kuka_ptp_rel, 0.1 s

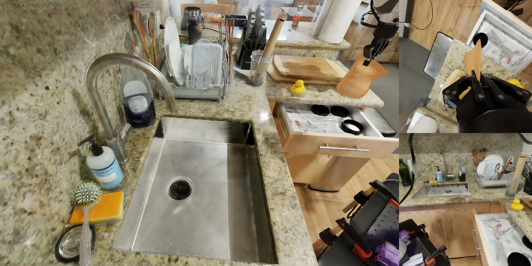R joints -23 30 -23 -87 6 118 -35, 517 -482 337, -3 -11 -99, 19 97 -11, 14. Camera 264 627 680, 59 -43 -68, -58 -82 2

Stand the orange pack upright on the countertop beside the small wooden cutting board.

PTP_REL {A1 -0.05, A2 -0.01, A3 0.03, A4 -0.05, A5 -0.02, A6 0.09, A7 -0.03}
GRIP(0.1)
